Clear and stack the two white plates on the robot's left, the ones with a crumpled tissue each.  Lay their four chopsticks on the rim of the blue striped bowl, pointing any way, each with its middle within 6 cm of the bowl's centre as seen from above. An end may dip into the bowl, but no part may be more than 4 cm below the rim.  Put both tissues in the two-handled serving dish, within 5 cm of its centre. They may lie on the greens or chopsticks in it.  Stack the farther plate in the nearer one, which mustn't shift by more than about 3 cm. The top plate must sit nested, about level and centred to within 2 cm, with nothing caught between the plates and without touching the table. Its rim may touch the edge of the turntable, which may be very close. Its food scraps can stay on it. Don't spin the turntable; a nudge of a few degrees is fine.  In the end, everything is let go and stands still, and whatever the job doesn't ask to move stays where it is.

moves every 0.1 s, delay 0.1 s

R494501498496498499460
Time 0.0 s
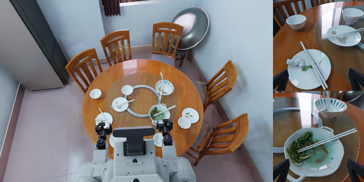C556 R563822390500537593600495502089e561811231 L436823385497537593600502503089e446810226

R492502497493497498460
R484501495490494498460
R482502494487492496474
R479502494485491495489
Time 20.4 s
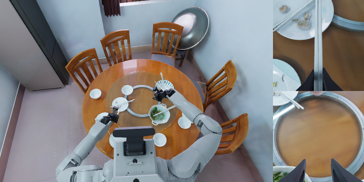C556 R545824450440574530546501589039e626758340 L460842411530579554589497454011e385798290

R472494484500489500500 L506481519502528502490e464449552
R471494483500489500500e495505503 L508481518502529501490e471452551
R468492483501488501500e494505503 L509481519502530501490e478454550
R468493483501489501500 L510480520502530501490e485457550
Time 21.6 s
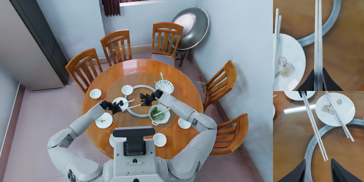C556 R514819429434575500502501600039e620759347 L471833422559580514524499403011e377771326

R488502494501496501500 L516487512501514499490
R490507492499496500500 L514492508501512499490
R494505494 L508494506501506500490
R495503498 L504498504
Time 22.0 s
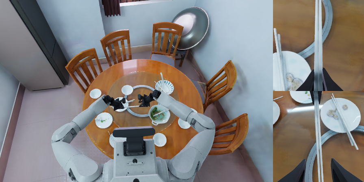C556 R510819426433574497497501600039e618760347 L476829425561579505508500400011e381769334

R498504499 L502504501500502500490
R498505499 L502506501
R497505498500499500500 L504505501500502500490
R497505499 L504505501500503500490
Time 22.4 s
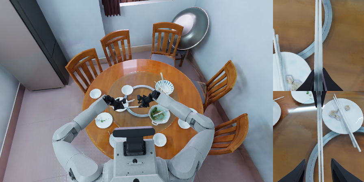C556 R510821426433574497496501600039e617761348 L476832425561579504506500400011e383769334

R498504499 L504504501
R498502499 L503500502
L502497502
L502496501
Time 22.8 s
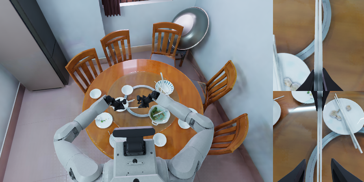C556 R509822426433574496496501600039e617761348 L477834425561579502504500400011e384770335

L502497501
L502498501
L502498500
L501498500
L501498500
hold
L501498501
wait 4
R500507501
R499515502
R499513501
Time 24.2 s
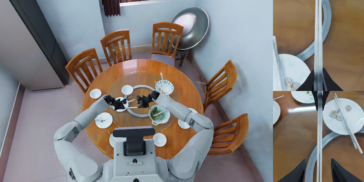C556 R509824426433574497496500600039e616762348 L477833425561579502504500400011e384769335

R499512499
R500511500
R500511502
R500509501
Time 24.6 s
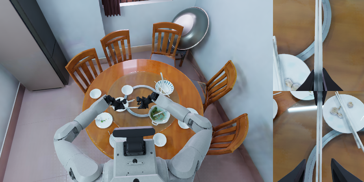C556 R509828426433574497496501600039e614764348 L477833425561579502504500400011e384769335

R500508500
R500507500
R500508500
R500509499
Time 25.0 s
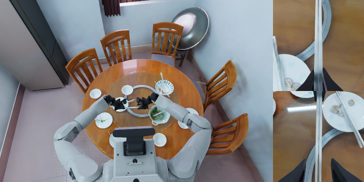C556 R508831426433574497496501600039e613765348 L477833425561579502504500400011e384769335

R500507499
R500504500500499500461
R501501501501499500461
R501500501500500500476
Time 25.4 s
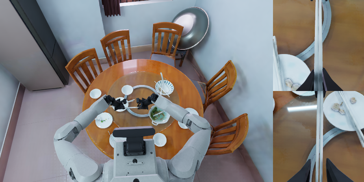C556 R508833426433574496495500600008e613765348 L477833425561579502504500400011e384769335

R500500500500500500492
R500499500500500500493
R501499500500500500493
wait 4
L500500500500500500517
L500500500500500500517
L500500500500500500514
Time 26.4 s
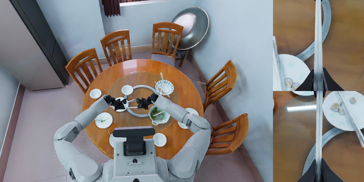C556 R508833426433574497495500600007e613765348 L477833425561579502504500400025e384769335

hold
hold
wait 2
L500491500
L500481500
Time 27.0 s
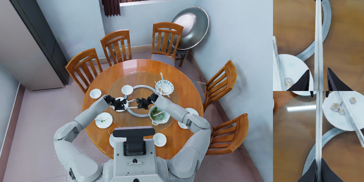C556 R508833426433574497495500600007e613765348 L478832425561579502503500400026e383768336

L490485490500506500500
L483492480501513500500
R509497505500503500493 L472504474501515501500
R517494510500506500493 L469511473500515502500
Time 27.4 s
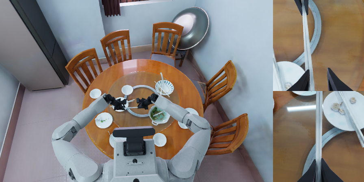C556 R509833426433574497496501600007e613765348 L475827419562578494487502401026e380766335

R517496509500505500493 L479509480499510502500
R524493512500507500493 L484506484500509501500
R528490515500509500493 L485506481501512501500
R532489518500511499493 L483506479500512501500
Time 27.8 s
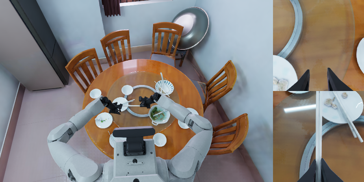C556 R516831431433574503505501600007e617764346 L468831410558579483471501404026e376764331

R535491518500511499493 L482507479500512501500
R534492518500511500493 L480507481500512501500
R534492519500511500493 L480507481500511501500e492501490
R535495519500511500493e508502490 L481506480500511501500e493501490
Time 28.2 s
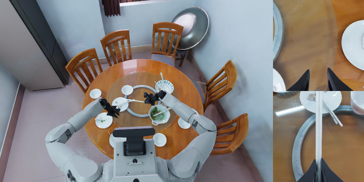C556 R528826439434574512520501598007e621762343 L462833402553580473454501411026e373763329

R537496519500511500493e507503490 L483507479500512501500
R536499516500511499493 L481510477500513501500
R536502516500511499493 L481510477500512501500
R536501517500512500493 L481508477500512501500
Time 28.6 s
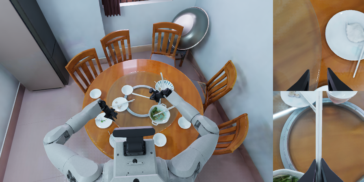C556 R541824447437574522534501594007e624762340 L456835394547581465438502421026e371762327

R536499519500512500493 L481507478500512501500
R536499518500512500493 L482507478500512501500
R536500519500512499493 L481508477500512501500
R536502518499511499493 L481509477500512501500
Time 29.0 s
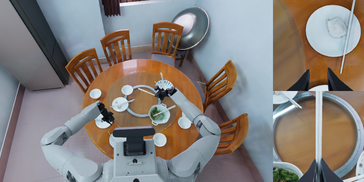C556 R555824456442574533550501586007e625762339 L449838384538582457424502436026e368761324

R536501518499511500493e498505498 L481511477499512502500
R536499519500512500493e498506498 L481512477499512502500
R534502518500511500493 L482513477500512501500
R530506515499510500493 L488518485500506500500
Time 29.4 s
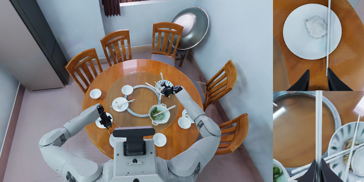C556 R569822464447574542562500578007e625762338 L444842377530582452414501449026e367761321

R530503517500511500493 L493523493
R530500519500511500493 L498525497
R529503518500510500493 L498516498e504502504
R526505516500509500493 L503506497e502498504
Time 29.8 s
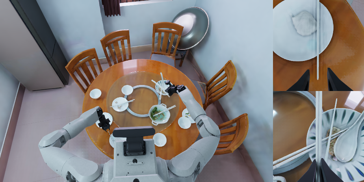C556 R581825471455575548573500568007e624763339 L441850375529582451414500449026e366762320

R520503514500508501493
R515502512500506501493 L501496505
R508501508501504500493 L501497503
R502505505e494507502
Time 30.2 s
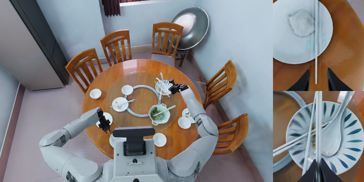C556 R589827475459575552579500561007e622764341 L441850374528582451414499449026e367762321

R499509502
R496512500
R496514497
R497511499
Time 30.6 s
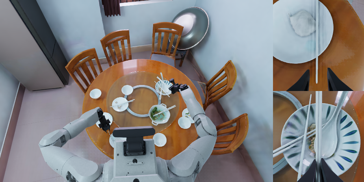C556 R588829476459574553579501561007e620765342 L441850374529582451414500449026e367762321

R499509500
R499509501 Le500496504
R499507501 Le500495504
R498505500 L499499502
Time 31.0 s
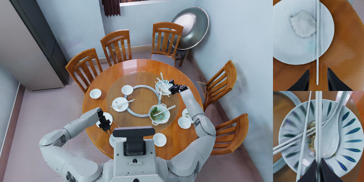C556 R588831476459574553579500561007e619766342 L441851373529582450414499449026e367762321

R498502500 L500498503
L500499503
hold
hold
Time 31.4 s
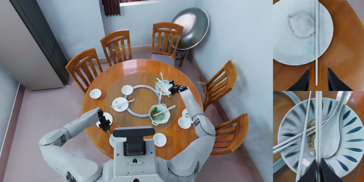C556 R588832476459574553579500561007e618767342 L441851374529582451414500449026e367761322

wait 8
R500508499 L501510500
R500515499 L502518501
R499515499 L502516500
R498512499 L503515497
R498508500 L501516497
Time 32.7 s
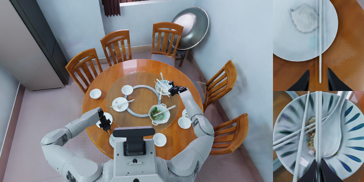C556 R588837476459574553579501561007e617768342 L442854376530582452414501449026e369763323

R500507500 L501516497
R501505500 L501514497
R500504500 L501511497
R499504500 L501509497
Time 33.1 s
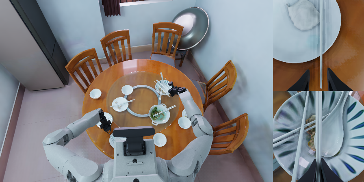C556 R588839476459574553579500561007e616769343 L442859376530582452414501449026e370765323

R499504500 L500509497
R499505500 L500510497
R499505500 L500511497
R500503500499500500519 L501508497499501501473
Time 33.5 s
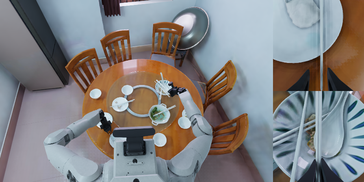C556 R588840476459574553579500561007e615769343 L442862376530582452414501449026e371766324

R499502499499500500519 L501504497499501501473
R500501500500500500515 L501502497500501500488
L500502498
L499502498
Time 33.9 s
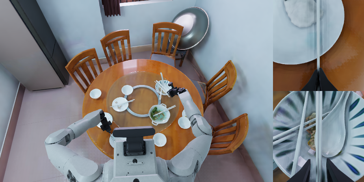C556 R588841476459574553579501561025e615770343 L442862376529582451414501450003e372767324

L499502498
L499502498
L499502498
L500502498
L500502498
L500501498
L499501498
L499502498
L499502498
L499502498
L499502498
L500501498
L500501498
L499502498
L499502499
R500490500 L499494499
R500481500 L499487498
R493470496500498500515 L501477502499499500497
R492462493501498500515 L502471506500497500497
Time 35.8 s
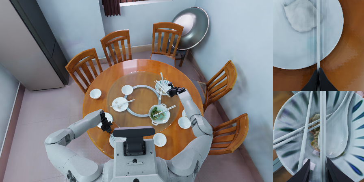C556 R585837474458575551578501562031e617768342 L444860373529581449413500451003e371766324

R484470489501497500508 L503473515501496501497
R477483484501495500500 L505476519501495500497
R471493480500494500500 L508480518501495500497
R478501483499496500500 L505487512500497500497
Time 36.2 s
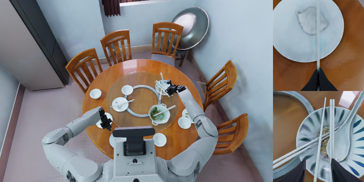C556 R577826470455574550575500567039e623766338 L445851379532582452416500445003e370763325

R479501484499497500500 L507488515500496500497
R476497483500496499500 L511487521500494500497
R471496480500494500500e504507489 L514485526501493500497
R480497487500496500500e501507493 L512488520501495500497
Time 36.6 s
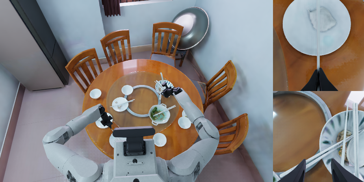C556 R567826463452574547570500571039e624767336 L448847385534582454420500439003e371762327

R479501485499496500500 L511489519500495500497
R473501481499495500500 L512490522500493500497
R466497479500494500500 L514489525500492500497
R478499485500496500500 L512490518500495499497
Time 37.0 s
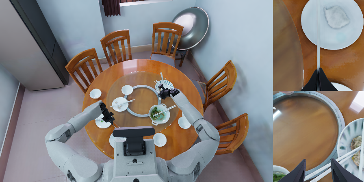C556 R556824457449574544566501575039e625769334 L451844392538582457426499433003e374762331

R480499485500496500500 L512489520501495499497
R477498483500496499500 L512489523500493500497
R470497480500495500500 L514488526500492500497
R477498486500496500500 L512489519501495500497
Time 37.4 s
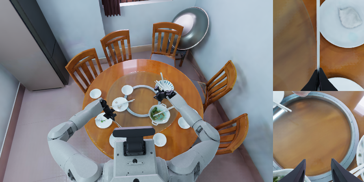C556 R547823451446574541561500579039e625770332 L455841400542582460432499427003e377762334

R479499486499496500500 L512489519501495500497
R473498483500495500500 L513489522500493500497
R467496480500494500500 L515487526500492499497
R474498485500495500500 L513488519500495499497
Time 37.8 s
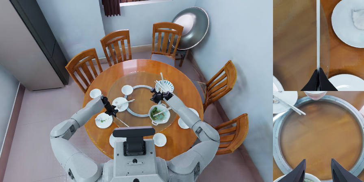C556 R538822444444574537556501583039e625771332 L459838408545582464439499421003e381762338

R476498486500496500500 L512489520501495499497
R472497484500495500500 L513489523500493500497
R468497480500494500500 L514488525500492500497
R474498485500495500500 L512488519500495499497
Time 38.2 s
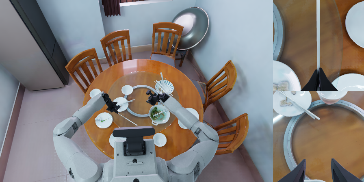C556 R528822438442574534551501586039e623772332 L462835416547582468446499416003e384762342

R474497486500496500500 L513488519501495499497
R473496484500495500500 L513489522500493500497
R468496481500494500500 L514488525500492500497
R474496485500495501500 L513488519501495499497
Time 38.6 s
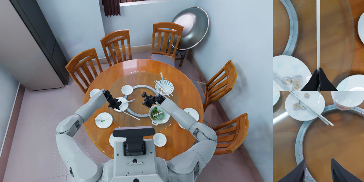C556 R518821431440574530545501589039e621773333 L466832424550582472453499412003e388762345

R475497486500496501500 L511490517501496499497
R477497486500496500500 L509493515500495500497
R478497487500496499500 L509495515500495500497
R478498488500496500500 L509493513500497499497
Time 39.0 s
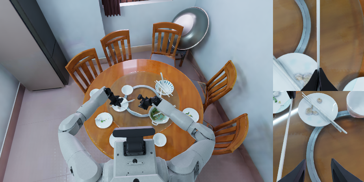C556 R510820426439575526540501591039e619774334 L469830429551582476458500409003e392761348

R481497491500497501500e498496507 L509493512500497499497
R490496495e501493506 L506494508
R495498498 L504498506
R498501501 L503501505
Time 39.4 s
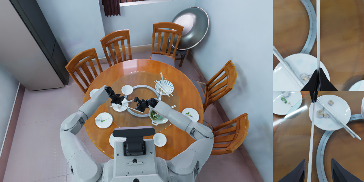C556 R504821422437574523538502593039e618774336 L470829432552582477460500408003e394762350

R497505499501499500500 L503502505500498500497
R497506498 L504502504
R496506497 L504502503
R495507497e500496504 L503502503
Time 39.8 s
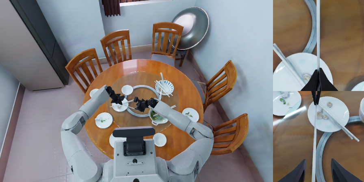C556 R503822422437574524537501593039e618774336 L471830434553582478462500408003e396762350

R496506498e501494505 L503501503
R499502499 L503500503
R502495505 L503498502
R502496504 L502498501
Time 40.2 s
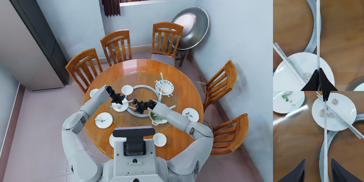C556 R501825420437574523536501593039e618774337 L471831435553582479462500407003e397762351

R502499501 L502498501
L502497501
L501497502
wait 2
R502505503
R503508505
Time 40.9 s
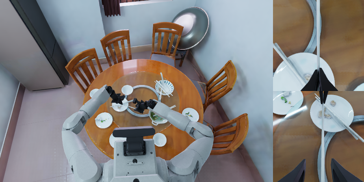C556 R502824421437574524537501593039e618774337 L471831435553582479462500407003e397762351

R503509506
R500508503
R497507500
R496507499
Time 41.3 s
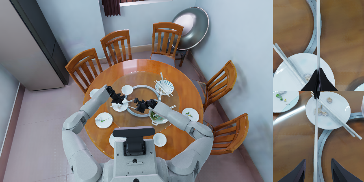C556 R504827423437574525538501593039e617774337 L472831435553582479462500407003e397762351

R497508499e498498504
R498507500e499497504
R499504500500499499461
R499498503500499500461
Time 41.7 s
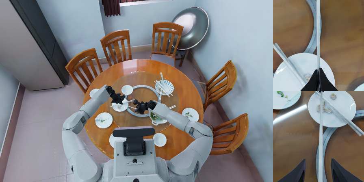C556 R503831422438575523537501593024e617773337 L472831435553582479462500407003e397762351

R498497503500499500476
R498499501500500500495
R498498501500500500495
R497499500500500500495
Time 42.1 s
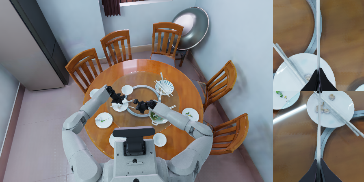C556 R503831423438575523536501593005e617773338 L472831435553582479463500407003e397762351

R497499500
R497499500
R497500500
R497500500
R498499500
R498500499
R498500500
hold
R498499500
R498499499
R498500500
hold
hold
R498500499
R498499499 L500500500500499500525
R498499500 L500500500500499500525
L499501500500499500518
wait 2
